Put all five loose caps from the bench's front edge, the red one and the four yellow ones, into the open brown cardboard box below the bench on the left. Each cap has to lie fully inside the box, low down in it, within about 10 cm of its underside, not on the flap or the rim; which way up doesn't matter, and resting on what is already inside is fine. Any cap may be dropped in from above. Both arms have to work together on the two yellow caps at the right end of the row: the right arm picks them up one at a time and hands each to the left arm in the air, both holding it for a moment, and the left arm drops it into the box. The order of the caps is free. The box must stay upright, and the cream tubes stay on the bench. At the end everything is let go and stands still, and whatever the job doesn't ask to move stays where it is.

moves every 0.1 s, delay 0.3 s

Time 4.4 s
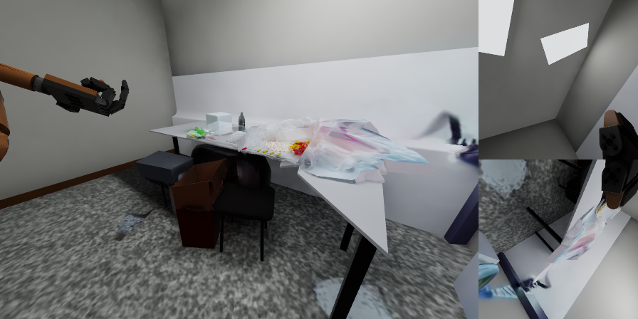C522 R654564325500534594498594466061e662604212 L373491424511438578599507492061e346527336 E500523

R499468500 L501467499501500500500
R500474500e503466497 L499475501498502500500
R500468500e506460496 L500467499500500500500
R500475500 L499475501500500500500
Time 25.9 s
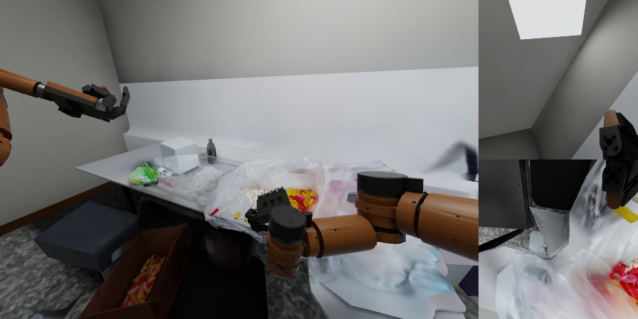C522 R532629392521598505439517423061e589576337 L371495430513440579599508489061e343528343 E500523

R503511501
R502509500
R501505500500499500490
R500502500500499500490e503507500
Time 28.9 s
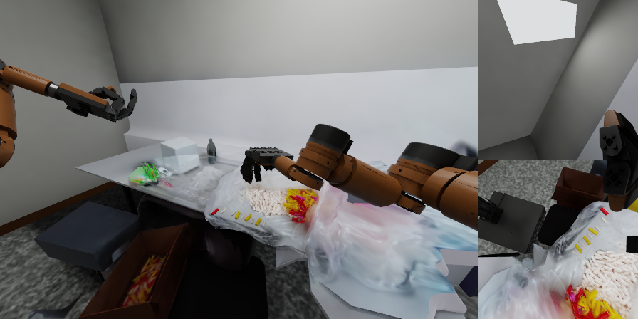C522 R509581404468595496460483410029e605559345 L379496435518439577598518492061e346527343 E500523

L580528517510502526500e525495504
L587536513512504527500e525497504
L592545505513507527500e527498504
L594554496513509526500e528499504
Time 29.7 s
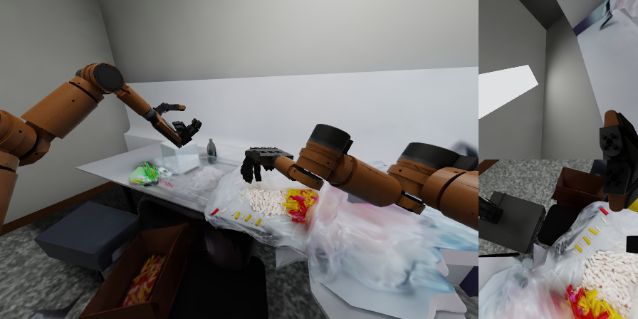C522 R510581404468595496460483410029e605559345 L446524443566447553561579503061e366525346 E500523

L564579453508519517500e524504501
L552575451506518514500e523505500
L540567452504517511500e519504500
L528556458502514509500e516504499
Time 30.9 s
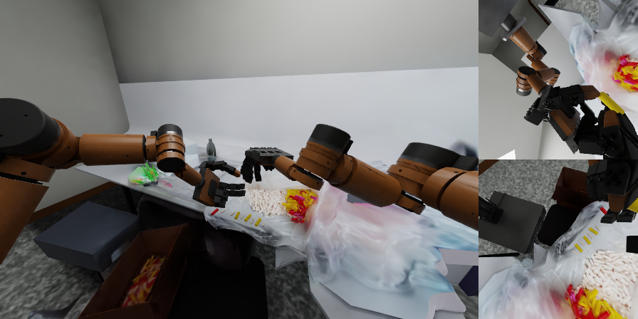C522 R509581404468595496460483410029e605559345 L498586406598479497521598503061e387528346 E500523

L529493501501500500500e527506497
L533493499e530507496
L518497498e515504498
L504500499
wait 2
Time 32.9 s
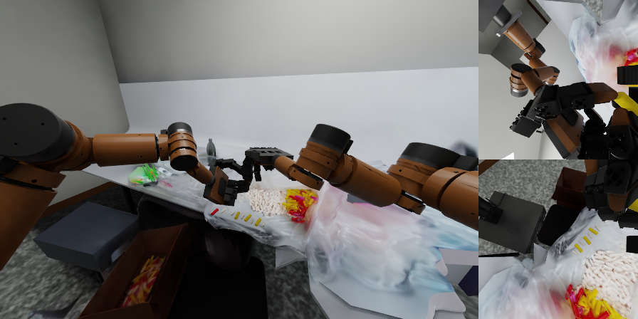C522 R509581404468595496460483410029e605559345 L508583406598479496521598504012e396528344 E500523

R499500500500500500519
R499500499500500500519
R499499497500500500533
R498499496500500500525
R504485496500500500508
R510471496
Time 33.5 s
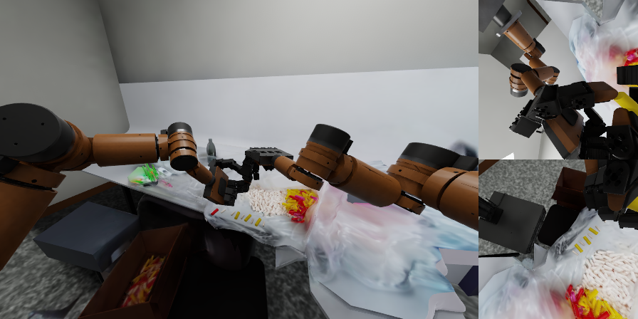C522 R509581404468595496460483410056e605558345 L508583406598479496521598504012e396528344 E500523

R507480499
R502494500
hold
hold
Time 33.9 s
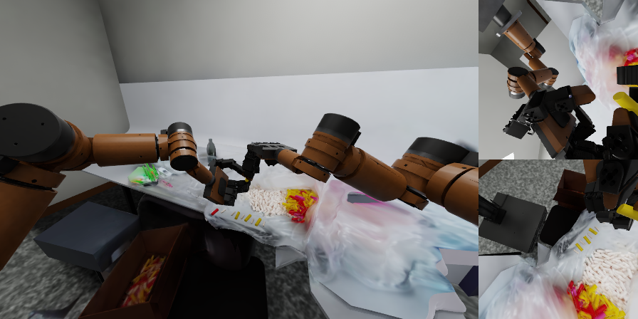C522 R511574402469595496460483410073e606555345 L508583406598479496521598504012e396528344 E500523

hold
L491515499500500506500e500499500
L461556497500501521500e500497498
L417597493498501539500e500494496
L370613488495499552500e501493495
L415563492497499532500e501495497
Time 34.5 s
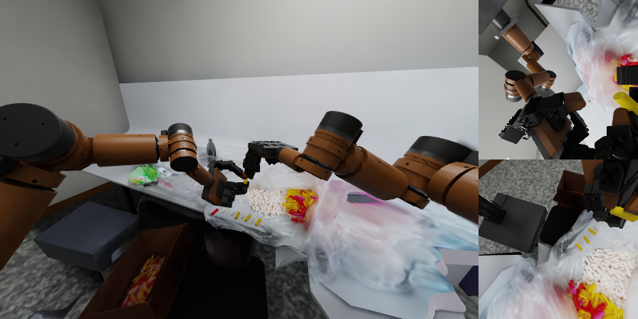C522 R512573402468595496460483410073e606555345 L503590405599489496511599504012e396528344 E500523

L397550487495498534500e502495496
L333558473490496552500e502492493
L392529482494496532500e502494495
L406508479494496528500e502495496
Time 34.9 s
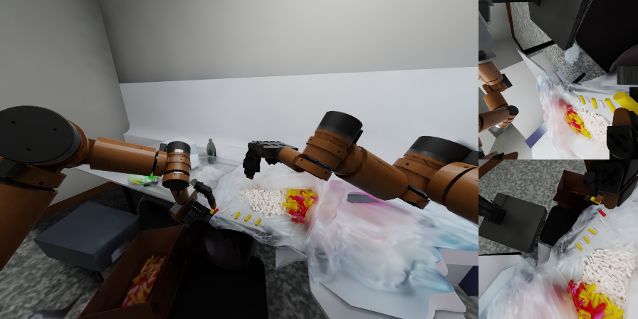C522 R512573402468595496460483410073e606555345 L461626402588547495453588499012e396525342 E500523

L380502468490495535500e502495495
L414495475493495525500e501495496
L469496490498498509500e501499498
L496499498
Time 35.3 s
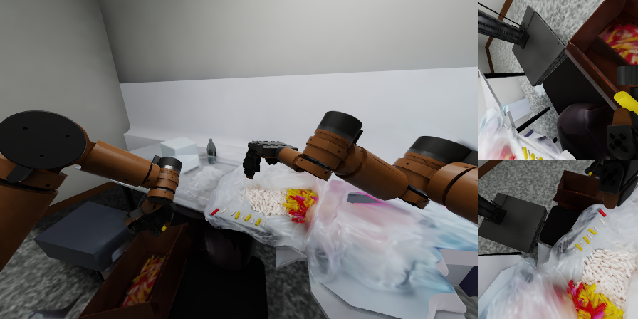C522 R512573402468595496460483410073e606555345 L406638392549586491413548487012e397523340 E500523

hold
hold
hold
L500499500500500500540
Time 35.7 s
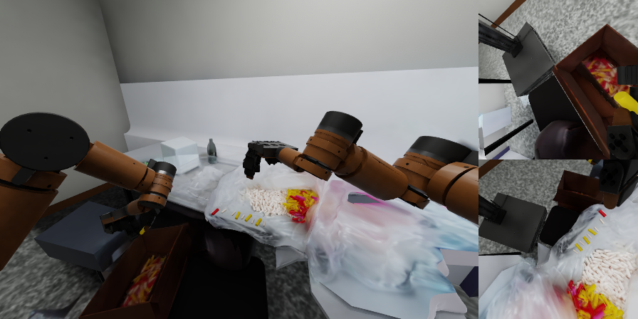C522 R512573402468595496460483410073e606555345 L392637387537592489408535483012e397522339 E500523

L500497500500500500540
L500498500500500500524
L500499500500500500509
hold
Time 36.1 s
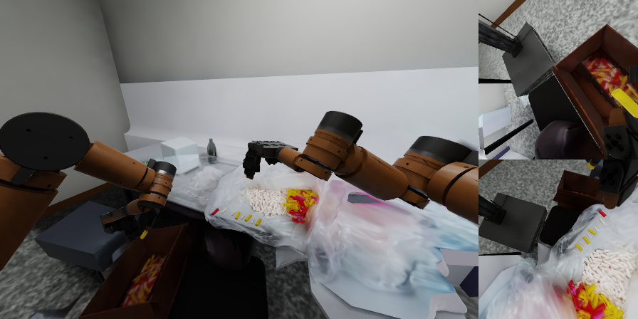C522 R512573402468595496460483410073e606555345 L392637387537592489408535483044e397522339 E500523

hold
hold
hold
hold
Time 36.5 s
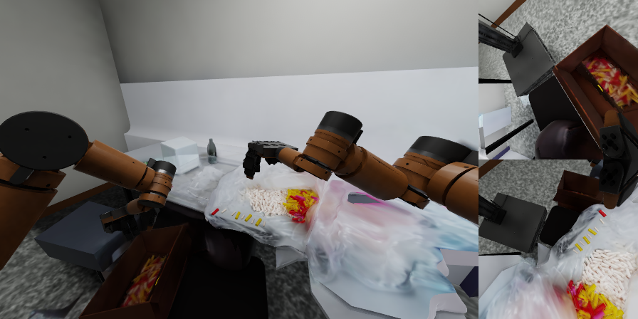C522 R512573402468595496460483410073e606555345 L392636387537592489408535483061e397521339 E500523

R499511502500501498500e496504499
R499538504498504493500e484512496
R501569503497508486500e470521491
R504587499498510480500e460527485
R508589493501510476500e455531479
R512579487504509476500e456531474
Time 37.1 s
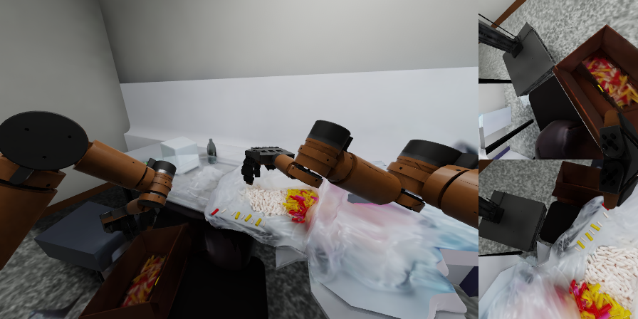C522 R512585403476597496454485412073e601558343 L392636387537592489408535483061e397521339 E500523

R512560484506506478500e462527473
R509539485507504483500e471521476
R504521490505502490500e482512484
R500508495502500496500e493504494
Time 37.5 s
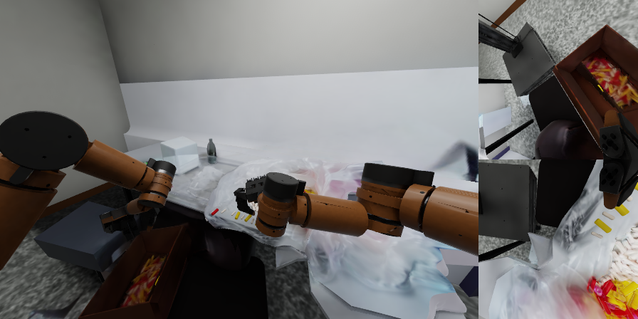C522 R517619401509600500440506420073e584570335 L392636387537592489408534483061e397521339 E500523

hold
hold
hold
hold
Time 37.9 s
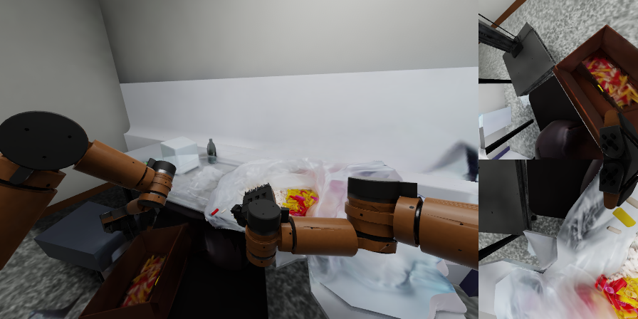C522 R519627397522597505439518422073e577575329 L392636387537592489408534483061e397521339 E500523

R502504503500501500489
R504508506499502501489
R505510506
R506510507500502500500
R505511505
R504513502
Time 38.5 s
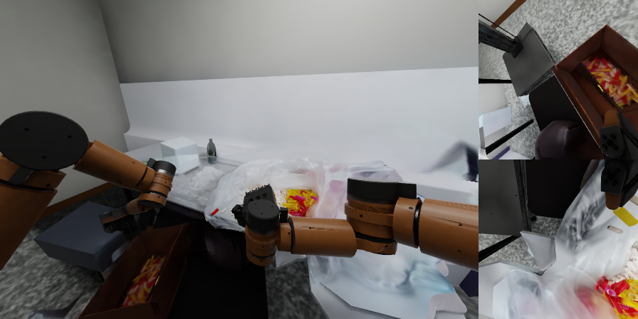C522 R520629399521598504438517423061e577576329 L392636387537592489408534483061e397521339 E500523

R503511501e503513498
R502509500e502513498
R501507499499500500489
R501503500500500500489
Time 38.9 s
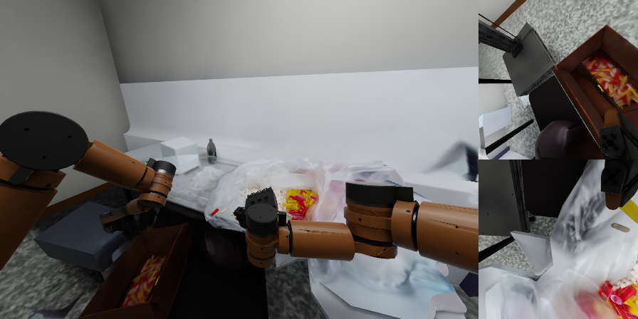C522 R521634401521598504437517424062e577578329 L392636387537592489408534483061e397521339 E500523

R500501501500500500490
R500501500500500500490
R500494500500500500485
R500487500500500500489
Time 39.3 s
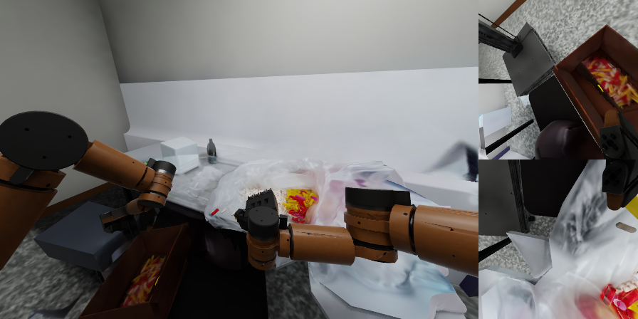C522 R522636401521598504437517424047e578581328 L392636387537592489408534483061e397521339 E500523

R495470501499497506500
R490456502498494512500e528485524
R490450505499493514500e530484523
R490451505498493515500
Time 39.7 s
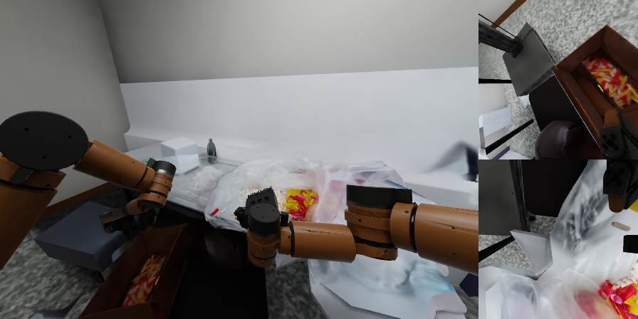C522 R521631401520598504438515423027e580579330 L392636387537592489408534483061e397521339 E500523

R490451504498493515500
R490451504498493514500
R490451504498493514500
R490450504498493514500
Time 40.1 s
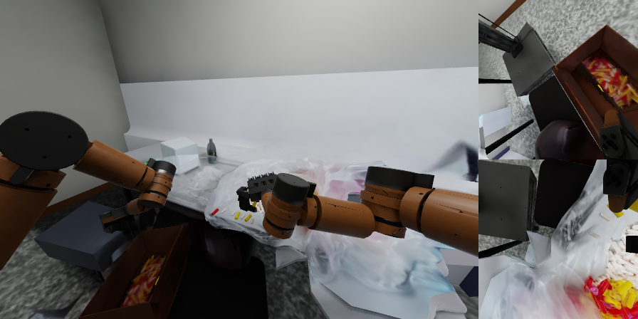C522 R516611402498600502445500417028e591572339 L392636387537592489408534483061e397521339 E500523

R490451504498493514500
R490451504498494514500
R496472503499497508500
R500493502
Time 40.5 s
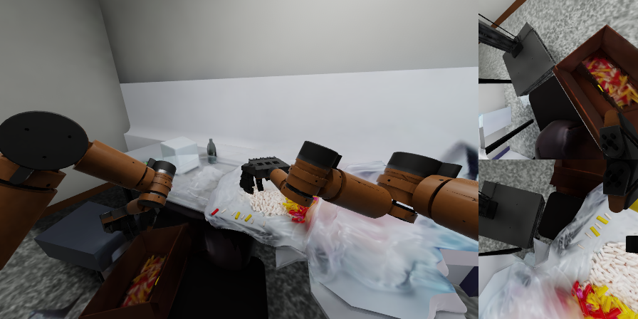C522 R511590403477597497456487411028e601565343 L392636387537592489408534483061e397521339 E500523

hold
hold
hold
L516504504501501495500e498502502
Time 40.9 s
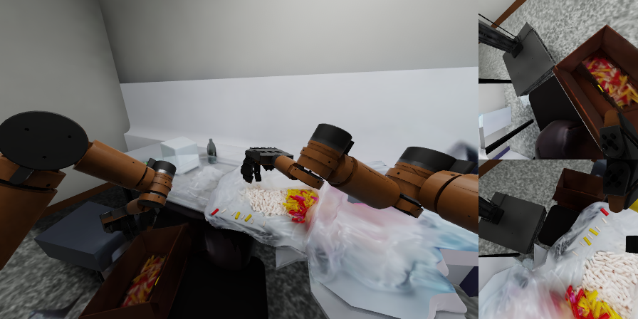C522 R509581404468595495461482410028e605562345 L392636387537592489408534483061e397522339 E500523

L562509515503503481500e494505506
L617504524505504464500e489508510
L656481527507504450500e484510512
L671446527507502442500e482511513
L597458514503501466500e490507507
L584440512502499467500e491507506
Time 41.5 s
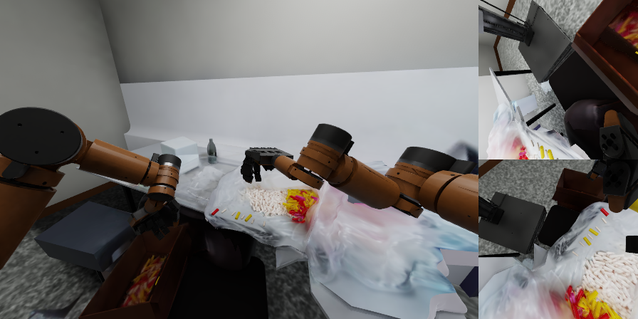C522 R509581404468595495461482410028e605562345 L429637395570571492428569490061e394524342 E500523

L609399518503497453500e487510509
L586393517502497456500e487509508
L545429511501498473500e492505504
L514473504500500490500e497502501
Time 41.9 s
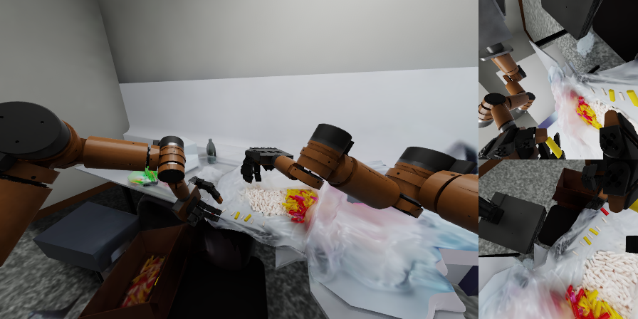C522 R509581404468595495461482410028e605562345 L481610402599513495486599495060e389527346 E500523

L502496500
hold
hold
hold
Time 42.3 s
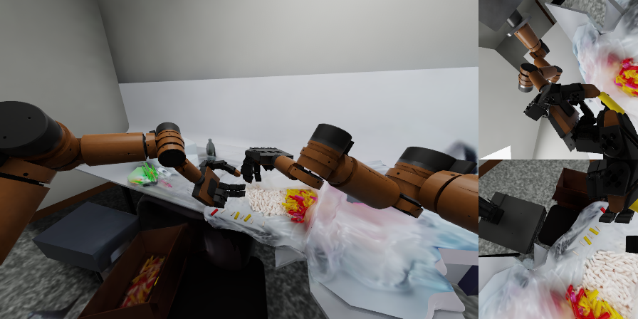C522 R509581404468595495461482410028e604562345 L498585405598480496520598495061e386529347 E500523

L510497501501500500500e511501498
L529493501e528505496
L533494499502501500500e531508496
L518498498e516505498
L504500499
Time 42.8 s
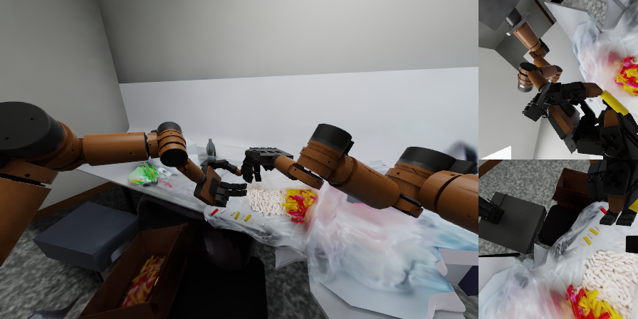C522 R509581404468595495461482410028e604562345 L501584406598480497520598496061e388529347 E500523

hold
hold
hold
L499500500500500500478
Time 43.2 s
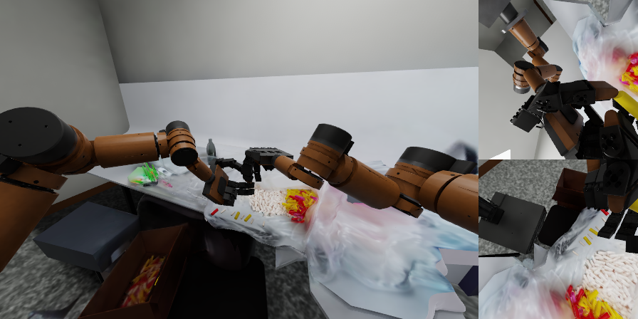C522 R509581404468595495461482410028e604562345 L508583405598480495520598497061e395531346 E500523

L498501500500500500478
hold
L499500500500500500490
L500500500500500500489
L500500500500500500491e503494497
L500500500500500500492e503494496
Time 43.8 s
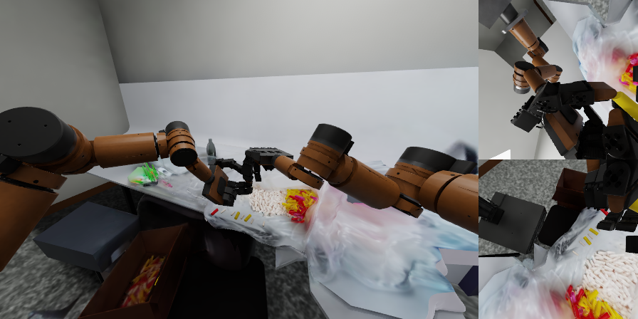C522 R509581404468595495461482410028e604562345 L508583405598480495520598497034e394531346 E500523

L500499500500500500491
L501499500500500500493
hold
hold
